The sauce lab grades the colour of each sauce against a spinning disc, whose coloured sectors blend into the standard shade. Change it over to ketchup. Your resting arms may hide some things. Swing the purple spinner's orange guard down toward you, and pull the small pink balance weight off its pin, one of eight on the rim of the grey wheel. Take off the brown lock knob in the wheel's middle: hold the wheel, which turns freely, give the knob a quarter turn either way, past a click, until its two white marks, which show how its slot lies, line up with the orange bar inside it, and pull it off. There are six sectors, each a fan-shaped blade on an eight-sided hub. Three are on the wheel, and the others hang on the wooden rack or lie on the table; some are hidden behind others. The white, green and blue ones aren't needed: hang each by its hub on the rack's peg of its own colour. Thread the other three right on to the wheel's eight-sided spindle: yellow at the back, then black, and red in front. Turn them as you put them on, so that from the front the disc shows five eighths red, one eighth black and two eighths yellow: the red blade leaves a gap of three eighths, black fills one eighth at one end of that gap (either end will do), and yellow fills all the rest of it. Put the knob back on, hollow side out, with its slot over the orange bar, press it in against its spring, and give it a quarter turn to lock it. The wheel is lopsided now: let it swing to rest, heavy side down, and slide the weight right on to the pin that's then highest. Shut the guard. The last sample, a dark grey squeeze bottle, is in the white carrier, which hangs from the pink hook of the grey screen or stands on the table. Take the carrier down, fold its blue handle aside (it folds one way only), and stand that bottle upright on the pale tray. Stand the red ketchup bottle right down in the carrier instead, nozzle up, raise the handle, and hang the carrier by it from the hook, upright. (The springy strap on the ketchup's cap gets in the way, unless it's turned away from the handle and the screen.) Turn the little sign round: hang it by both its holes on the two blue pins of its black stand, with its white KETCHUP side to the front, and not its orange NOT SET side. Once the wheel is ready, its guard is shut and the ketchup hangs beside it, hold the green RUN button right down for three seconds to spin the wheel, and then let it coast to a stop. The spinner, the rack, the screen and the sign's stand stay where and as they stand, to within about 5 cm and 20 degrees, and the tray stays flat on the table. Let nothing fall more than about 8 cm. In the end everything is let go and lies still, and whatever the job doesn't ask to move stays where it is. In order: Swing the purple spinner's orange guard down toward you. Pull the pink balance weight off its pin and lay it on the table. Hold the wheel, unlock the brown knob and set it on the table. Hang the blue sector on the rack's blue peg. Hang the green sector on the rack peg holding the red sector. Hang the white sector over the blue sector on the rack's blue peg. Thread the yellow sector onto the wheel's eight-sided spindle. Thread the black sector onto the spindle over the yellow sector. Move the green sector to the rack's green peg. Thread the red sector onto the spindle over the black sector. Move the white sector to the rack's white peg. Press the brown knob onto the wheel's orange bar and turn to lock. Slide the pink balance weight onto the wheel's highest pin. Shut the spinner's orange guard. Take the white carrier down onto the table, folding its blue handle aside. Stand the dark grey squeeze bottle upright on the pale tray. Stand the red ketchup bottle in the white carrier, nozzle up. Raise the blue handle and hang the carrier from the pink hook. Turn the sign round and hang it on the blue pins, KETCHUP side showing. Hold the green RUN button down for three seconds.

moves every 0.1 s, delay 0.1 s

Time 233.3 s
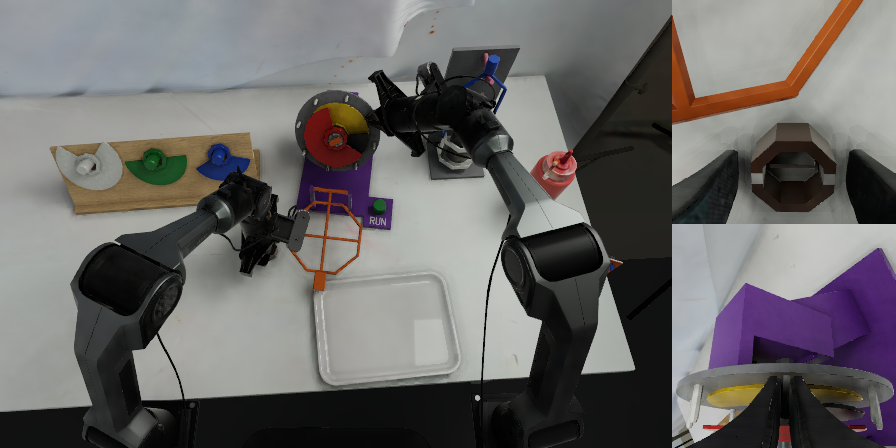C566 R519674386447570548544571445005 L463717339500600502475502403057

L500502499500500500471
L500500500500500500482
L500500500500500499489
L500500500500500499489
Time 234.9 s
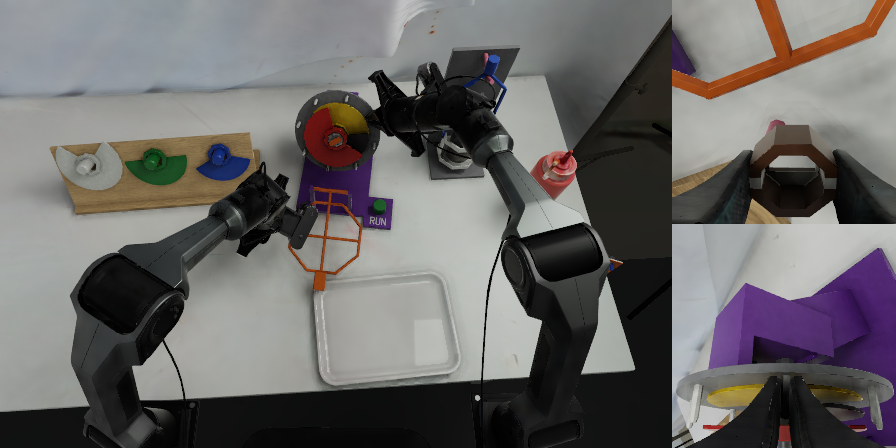C566 R519674386447570548544571445005 L465704352485593533452523415040

L521465534522514506490
L524463531523515505490
L527461529523515504490
L531459527522516503490
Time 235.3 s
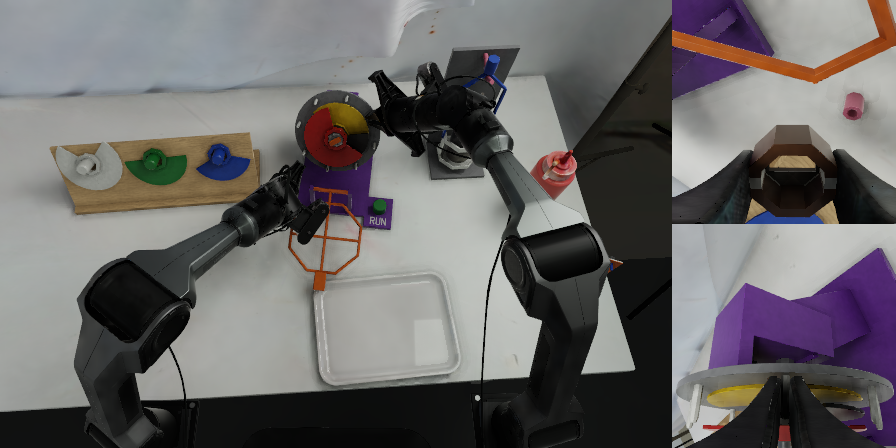C566 R519674386447570548544571445005 L474694360487581557436537433040

L533459524521516503490
L536457521521517502490
L539456519521517502490
L542454515521518501490
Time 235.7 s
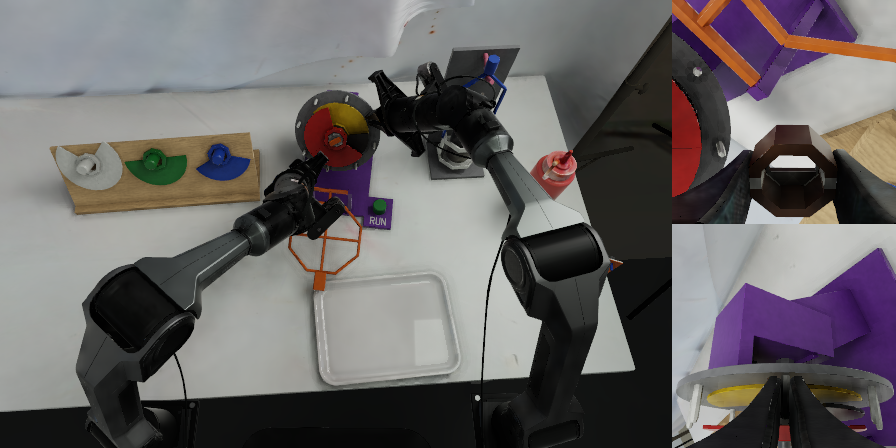C566 R519674386447570548544571445005 L484686365495570571424544451040

L544453512520519501490
L539461512517516500490
L532469512514512499490
L524477512511508499490
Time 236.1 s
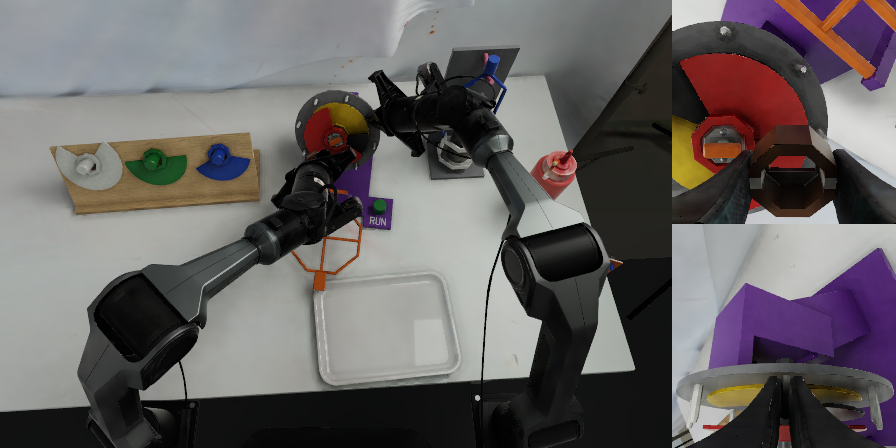C566 R519674386447570548544571445005 L496676367508558581417549474040

L519484510508506499490
L515487509506505500490
L512488507505504500490
L508490508504502500490
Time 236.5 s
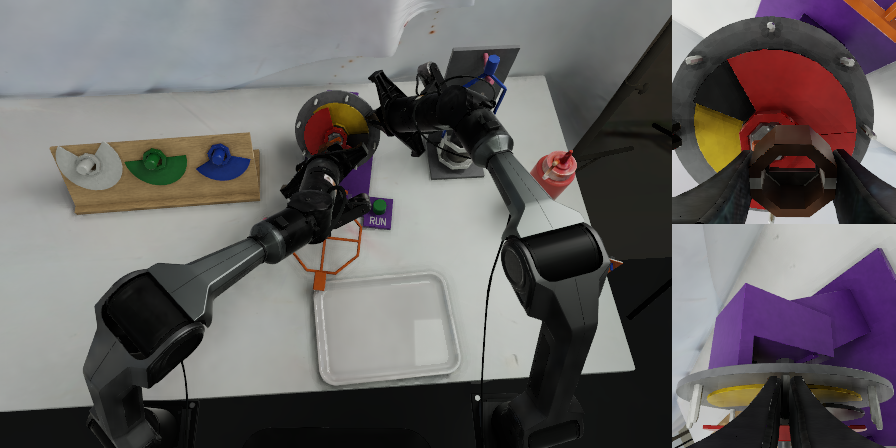C566 R519674386447570548544571445005 L500674369512554583416550481040

L505492509504501500490
L503493510503501499490
L502494510503501499490
L502493510
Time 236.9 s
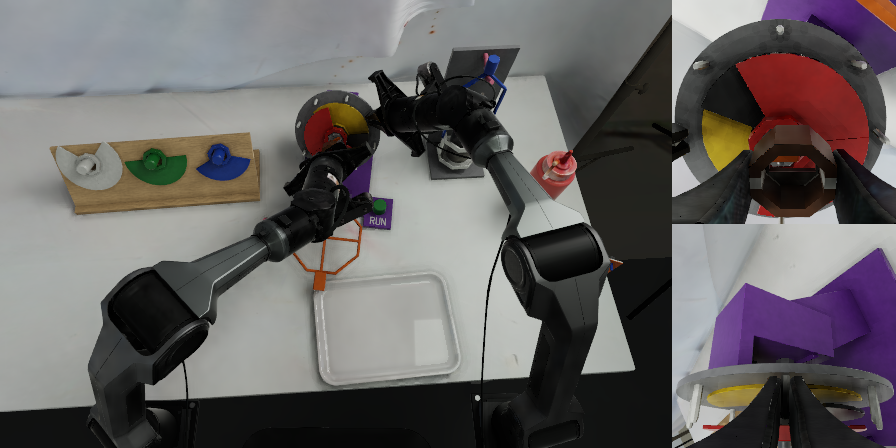C566 R519674386447570548544571445005 L502675370514553583415550483040

L501492509
L500491508
L500490506
L500490506
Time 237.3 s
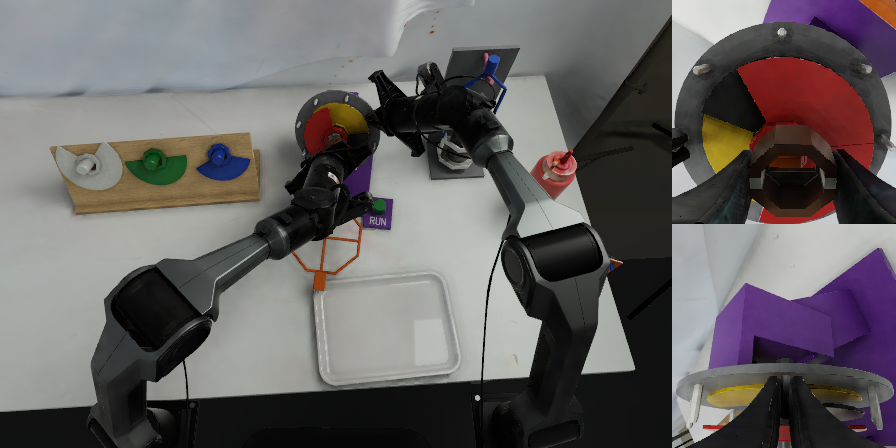C566 R519674386447570548544571445005 L502676370514553584415550483040

L500490506
L499490506
L499492505
L499495503
L500496501
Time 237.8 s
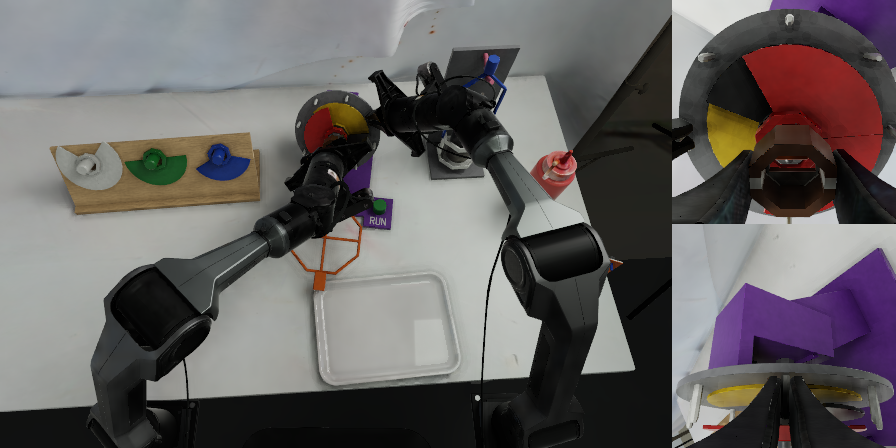C566 R519674386447570548544571445005 L502674372514551585415551484040

hold
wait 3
L501501499500499501490
L502503499501498502490
L501504502
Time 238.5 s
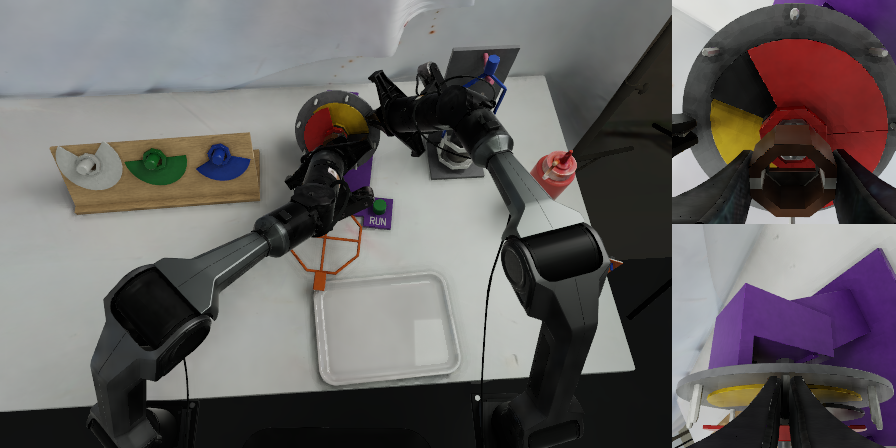C566 R519674386447570548544571445005 L502673372514551585416551484040

L499507504
L499507505
L499506505
L500506505
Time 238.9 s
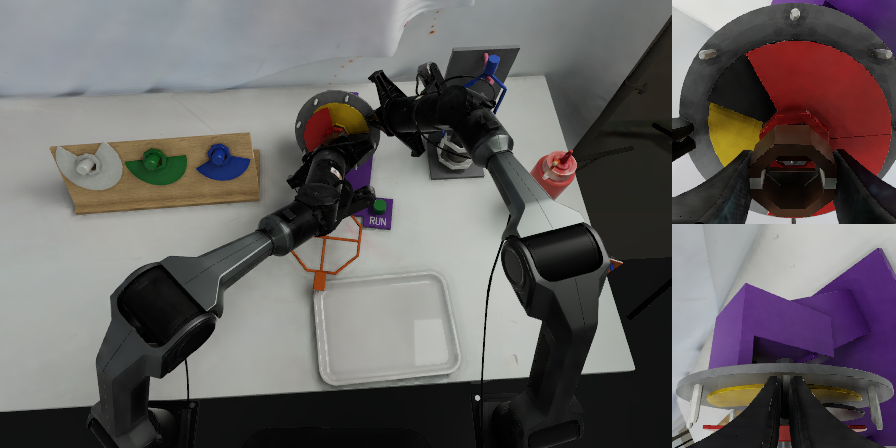C566 R519674386447570548544571445005 L503674373513550585415550484040

L499506506
L498506507
L499507508
L500507508
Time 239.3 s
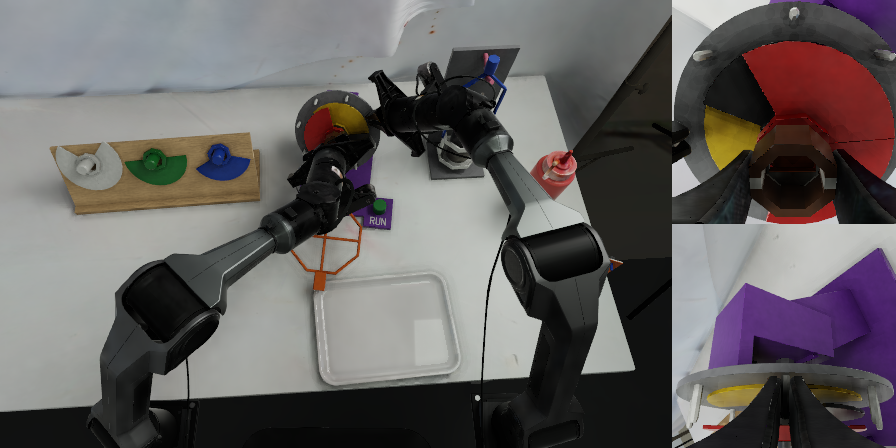C566 R519674386447570548544571445005 L503675375512550586415550483040

L500505504
L500503502
L499503501
L499503501
L499503501
L499503501
L499503501
L499503501
L499503501
L499502501
L499502501
L499502501
L499502501
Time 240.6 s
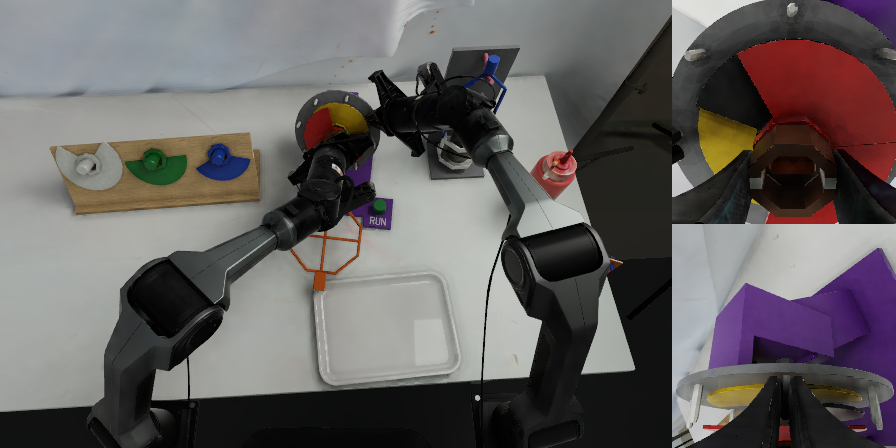C566 R519674386447570548544571445005 L503676376512550586415550483040

L499502501
L499502501
L499502500
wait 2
L499502501
L499503501
L500503501497488481490
L499503501494477461490
L500501500494476459490
L500500499495480466490
L500500499494477461490
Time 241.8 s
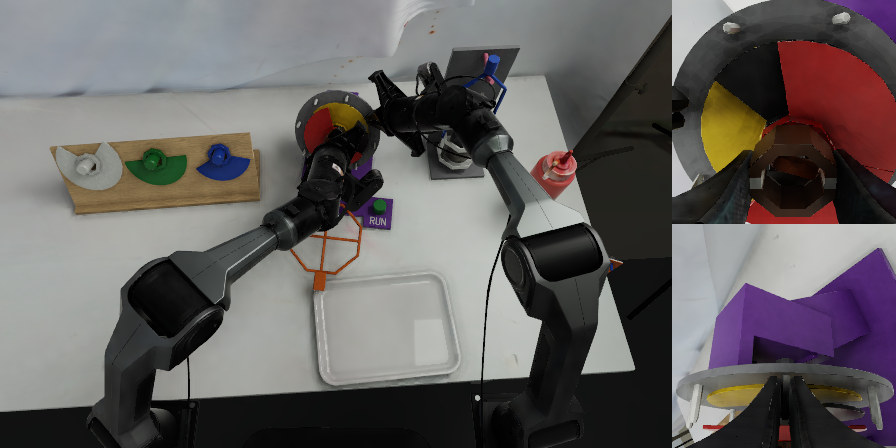C566 R519674386447570548544571445005 L501675377511549586442574466040

L499500499493471451490
L500500499492465441490
L500501499491463437490
L501501498491463436490
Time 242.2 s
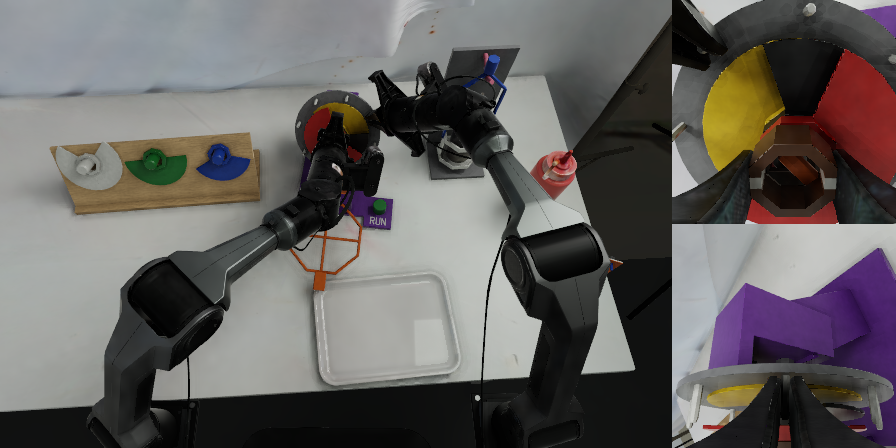C566 R519674386447570548544571445005 L497675377508548587503587451040

L501501499491463436490
L501500499494475456490
L502500499496486475490
L501499499499499496490
